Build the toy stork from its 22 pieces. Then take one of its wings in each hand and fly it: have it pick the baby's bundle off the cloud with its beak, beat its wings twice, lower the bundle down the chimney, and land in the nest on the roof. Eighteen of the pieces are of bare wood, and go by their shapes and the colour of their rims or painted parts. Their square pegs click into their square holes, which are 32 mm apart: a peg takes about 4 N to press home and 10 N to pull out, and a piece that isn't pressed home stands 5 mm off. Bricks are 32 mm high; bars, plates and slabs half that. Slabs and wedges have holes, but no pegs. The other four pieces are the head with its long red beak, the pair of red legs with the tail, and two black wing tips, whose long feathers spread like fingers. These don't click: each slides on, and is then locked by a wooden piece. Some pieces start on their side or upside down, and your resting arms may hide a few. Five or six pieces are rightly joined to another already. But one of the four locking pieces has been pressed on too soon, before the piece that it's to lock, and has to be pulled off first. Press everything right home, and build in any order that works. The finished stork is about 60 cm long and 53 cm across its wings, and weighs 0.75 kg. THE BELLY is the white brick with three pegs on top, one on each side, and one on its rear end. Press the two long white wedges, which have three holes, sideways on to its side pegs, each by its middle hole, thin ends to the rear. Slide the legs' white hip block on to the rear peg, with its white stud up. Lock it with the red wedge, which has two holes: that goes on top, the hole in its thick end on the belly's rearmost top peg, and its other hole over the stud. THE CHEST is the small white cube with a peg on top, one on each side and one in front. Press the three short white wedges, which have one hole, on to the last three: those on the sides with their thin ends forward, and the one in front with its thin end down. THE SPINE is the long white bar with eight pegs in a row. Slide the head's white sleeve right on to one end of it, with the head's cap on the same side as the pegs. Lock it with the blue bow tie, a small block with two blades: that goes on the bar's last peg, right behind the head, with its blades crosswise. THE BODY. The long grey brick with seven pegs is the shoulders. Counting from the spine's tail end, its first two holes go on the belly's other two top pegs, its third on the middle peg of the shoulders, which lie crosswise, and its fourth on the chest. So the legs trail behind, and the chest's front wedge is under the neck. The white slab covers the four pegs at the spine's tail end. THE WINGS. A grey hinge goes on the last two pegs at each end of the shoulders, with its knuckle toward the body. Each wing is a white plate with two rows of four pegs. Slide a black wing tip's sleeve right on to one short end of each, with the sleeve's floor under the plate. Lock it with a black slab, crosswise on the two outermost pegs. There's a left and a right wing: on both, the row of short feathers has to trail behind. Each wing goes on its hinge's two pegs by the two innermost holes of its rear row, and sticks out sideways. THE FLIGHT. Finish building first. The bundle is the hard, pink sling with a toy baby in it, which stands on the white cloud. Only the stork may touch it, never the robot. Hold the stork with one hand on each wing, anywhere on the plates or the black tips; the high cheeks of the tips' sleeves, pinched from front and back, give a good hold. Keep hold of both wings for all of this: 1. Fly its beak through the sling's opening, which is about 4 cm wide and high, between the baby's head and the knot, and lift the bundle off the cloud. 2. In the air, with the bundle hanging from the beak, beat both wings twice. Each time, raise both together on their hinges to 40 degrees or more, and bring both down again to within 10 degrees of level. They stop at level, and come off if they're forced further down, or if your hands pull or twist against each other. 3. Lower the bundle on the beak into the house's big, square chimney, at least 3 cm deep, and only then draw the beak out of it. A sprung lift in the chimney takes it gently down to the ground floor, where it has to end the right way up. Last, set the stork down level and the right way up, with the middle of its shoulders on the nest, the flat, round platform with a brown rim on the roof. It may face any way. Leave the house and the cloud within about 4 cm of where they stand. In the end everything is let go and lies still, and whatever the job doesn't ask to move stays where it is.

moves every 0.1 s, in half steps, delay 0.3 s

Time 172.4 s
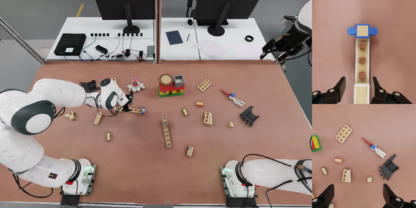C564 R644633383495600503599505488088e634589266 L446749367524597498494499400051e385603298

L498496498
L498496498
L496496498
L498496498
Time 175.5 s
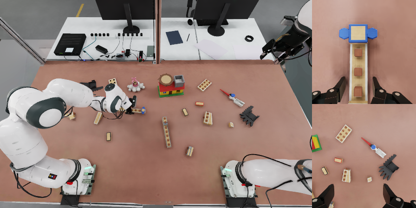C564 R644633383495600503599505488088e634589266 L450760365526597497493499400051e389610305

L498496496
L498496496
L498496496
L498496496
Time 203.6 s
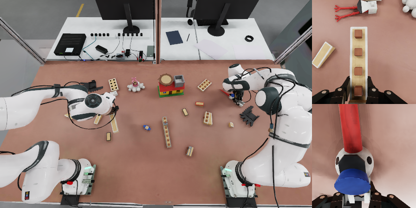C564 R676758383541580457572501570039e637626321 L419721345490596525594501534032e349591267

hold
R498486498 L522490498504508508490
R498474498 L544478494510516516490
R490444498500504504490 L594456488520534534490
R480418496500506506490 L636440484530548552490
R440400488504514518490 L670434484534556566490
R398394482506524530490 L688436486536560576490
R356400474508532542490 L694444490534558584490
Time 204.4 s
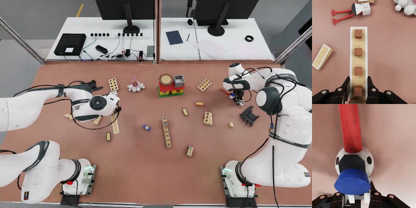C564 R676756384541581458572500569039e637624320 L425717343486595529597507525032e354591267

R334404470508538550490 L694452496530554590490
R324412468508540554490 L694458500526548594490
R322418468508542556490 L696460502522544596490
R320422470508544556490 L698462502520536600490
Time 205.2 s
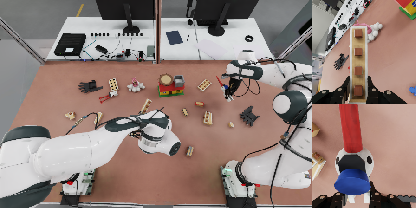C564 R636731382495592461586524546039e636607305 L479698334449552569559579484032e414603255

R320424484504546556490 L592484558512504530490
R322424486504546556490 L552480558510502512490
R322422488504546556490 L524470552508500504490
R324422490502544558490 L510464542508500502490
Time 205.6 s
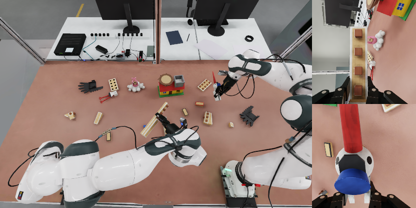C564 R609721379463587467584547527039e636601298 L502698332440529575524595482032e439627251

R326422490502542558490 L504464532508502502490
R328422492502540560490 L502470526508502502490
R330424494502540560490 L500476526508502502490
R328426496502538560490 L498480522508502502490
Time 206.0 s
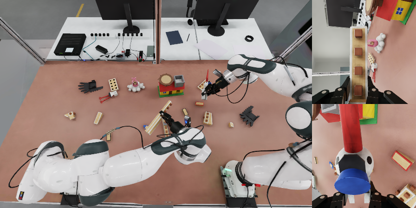C564 R585713377437574476574566511039e634598292 L506699336439527575521596483032e443636253

R328428498502538560490 L498486518
R336434498502536556490 L498492510
R346440496502532552490 L500498502
R380452490504524538490
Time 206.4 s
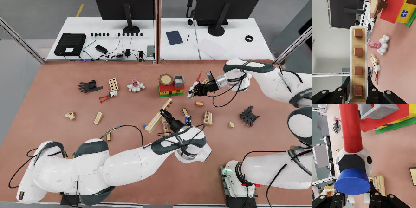C564 R554703374413548492549587493039e630596288 L506695338440524576520597485032e443636254

R408464486504518526490
R442474492506514516490
R464476498508510512490
R482476510508510508490
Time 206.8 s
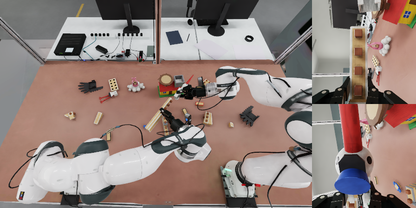C564 R532697369404527503527595486039e626595287 L506695339439523576520597486032e443636254

R490474518508508508490
R492472520508508506490
R492470520508508506490
R492470520508508506490
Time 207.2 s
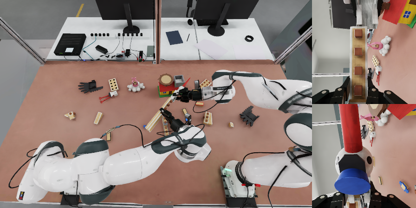C564 R527697365403524504523596485039e625595286 L506695339440523576520597486032e443636254

R492470520508508506490
R494474516508506506490
R496482512506504504490
R498490506
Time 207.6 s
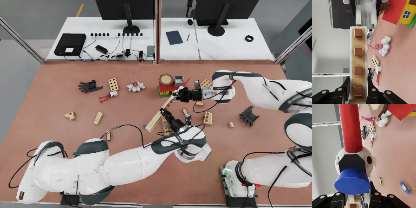C564 R527697366403523506522596485039e625595286 L507695339440523576520597486032e443636254

R500498504
hold
hold
hold
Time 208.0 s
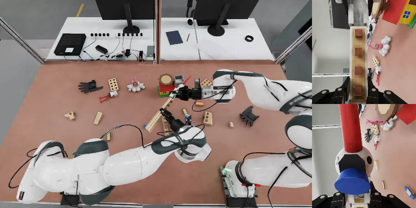C564 R526694368403521508520597488039e624595285 L507695339440523576520597486032e443636254

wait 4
R504500498500504502490
R508498494498508506490
R506498492498506504490
R504496490
R502492490
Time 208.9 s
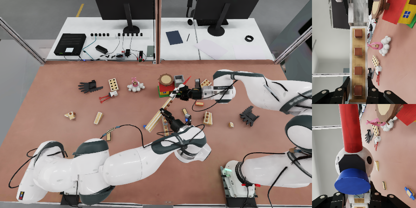C564 R526694368403521510519597487039e624595285 L506695339440523576520597486032e443636254

R500488492
R500488492
R498488490
R500492492
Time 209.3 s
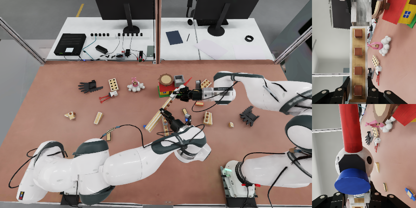C564 R527695368403520512518597486039e624595285 L506695339440523576520597486032e443636254

R500494494
R498498494
R498498496
R498500496
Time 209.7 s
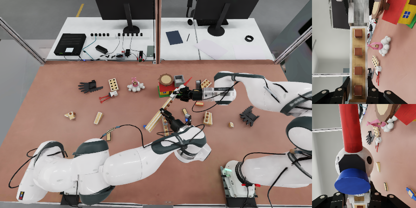C564 R527694367403519512518597487039e624594284 L506695339440523576520597486032e443636254

hold
R498500498
R496500498
R496500496
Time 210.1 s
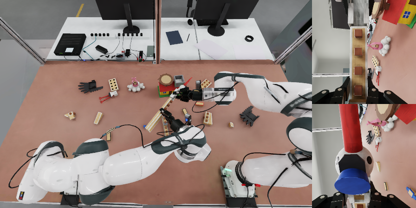C564 R526694366403519512518598487039e624594283 L506695339440523576520597486032e443636254

R496500496
R496500494
R496500494
R494500492
R494500492
R492500490
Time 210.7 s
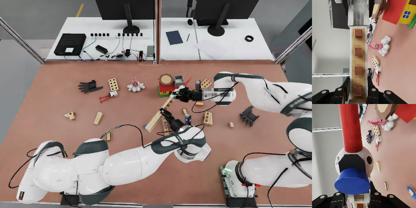C564 R526694366403519511518597486039e624594283 L506695339440523576520597486032e443636254

R492500490
R490500488
R488500486
R484500482
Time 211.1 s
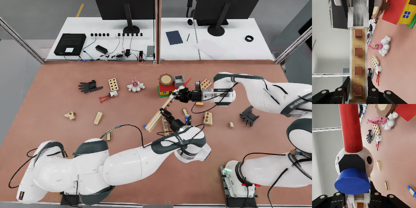C564 R525693365402519511517597486039e624594282 L506695339440523576520597486032e443636254

R482500478
R478500474
R478500476
R478500478
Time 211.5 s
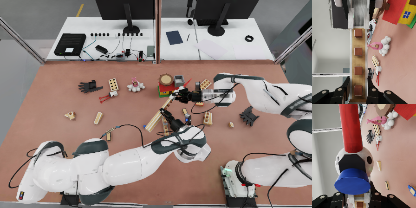C564 R525694364403519512517597485039e624593282 L506695339440523576520597486032e443635254

R480500478504496498490 L502500504
R480500480504496498490 L502500504
R480500480504496498490 L502500504
R480500480504494498490 L502500504
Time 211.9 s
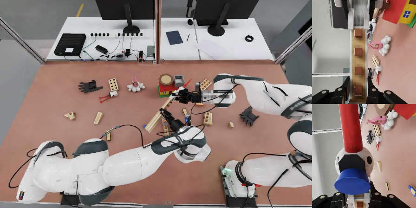C564 R525694363403519513517597485039e623593281 L506695338440523576520597486032e443635254

R482500480502494498490 L502500504
R484500482 L504500506
R486500484 L504500506
R488500484 L504500506
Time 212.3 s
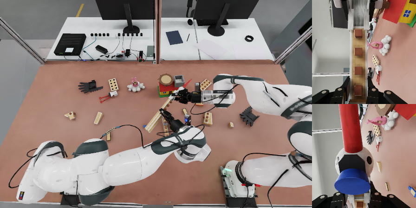C564 R524694363403519514517598486039e623593281 L506695338439523576519597487032e443635254

R490500486 L506500506
R490500486 L506500506
R490500486 L506500506
R490500488 L506500506
R490500488 L506500506
R490500488 L506500506
R490500488 L506500506
R490500488 L506500506
R490500488 L506500506
R492500488 L506500506
R492500488 L506500506
R492500488 L506500506
R504500504 L506500506
R514500518 L506500506
R522500528 L506500506
R528500536 L506500506
R532500542 L504500504
R532502544
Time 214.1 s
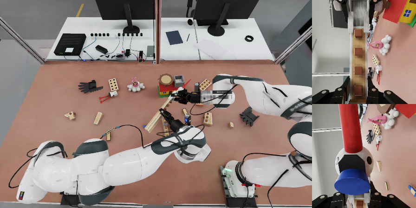C564 R523693362403519513517598486039e623593280 L506695338439523576519597487032e443635254

R532502544 L498500496
R530504542 L496502492
R530504542 L496502492
R526506536 L494502492
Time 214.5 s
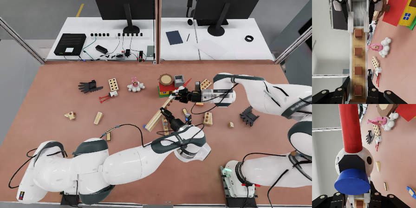C564 R525693364403520513519597488039e623593281 L507695340441523577520597487032e443635254

R522506532 L494504492
R522506532 L494504492
R520506528 L494502492
R516506526 L494502492
R518506526 L494502492
R518506526 L496504492
R520508528 L496504494
R520508530 L498506496
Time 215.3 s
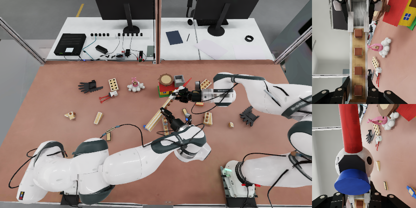C564 R525693364403520512519598488039e623593281 L507694340441523577520597487032e443635254

R522508530 L498504496
R522506532 L498504498
R520504532
R520504532
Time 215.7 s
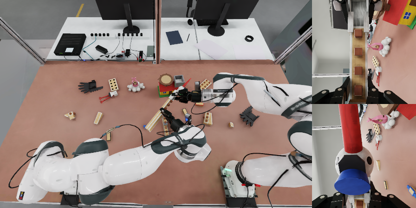C564 R524693363403520511519598488039e623593281 L507694339440523577520597486032e443635254

R518500532
R518498530 L496498498
R520496530 L498498496
R520496530 L498496496
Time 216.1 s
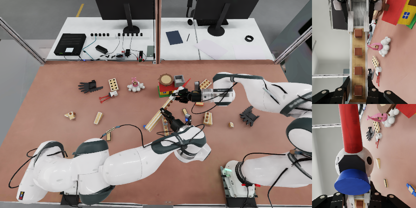C564 R525694363402519508518598487039e624594283 L507695339440523577519597486032e443636254

R518496528 L498496496
R516496526 L498496496
R504500510 L502494500
R490506488 L504492504
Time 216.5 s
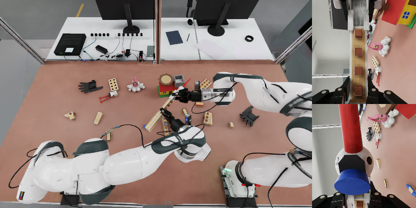C564 R525694364402519509518598487039e624594284 L507695339440523577519597486032e443636254

R482508478498494498490 L504492506
R482508478498494498490 L504492506
R486506482 L504492506
R492504490 L504492506
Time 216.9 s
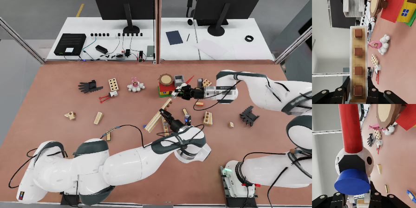C564 R529693370403518513517598487039e625594284 L506696338439524576519597485032e443636254

R500502496 L502494506
R504502500 L502494506
R504502502 L500496506
R504502502 L500496506
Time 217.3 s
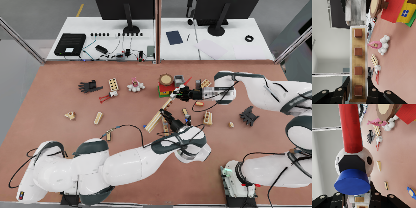C564 R527693367402519510517598487039e624594284 L506695338439524576520597485032e443636254

L500498504
hold
hold
hold
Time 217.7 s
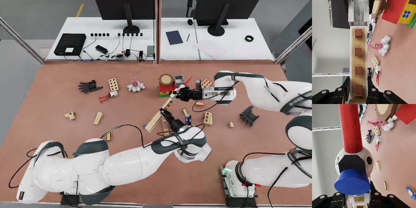C564 R527694367402519510518597487039e624594284 L506695339439523576520597486032e443636254

hold
R502498500500502502490
R504496498502504502490
R504496496
R502496496
R502496496
R502496496
R500494496
R500494496
R500494496
R498492496
R498492496
R498494496
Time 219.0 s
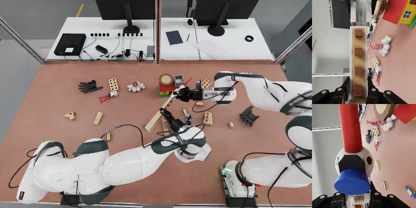C564 R527694367402519511518597486039e624594284 L506695339439523576520597487032e443636254

R498494496
hold
hold
R498502498
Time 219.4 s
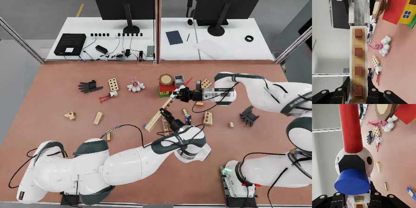C564 R527694366403519512517598487039e624594283 L506695339440523576520597486032e443636254

R496502498
R496502496
R494502496
R494502494
R492502494
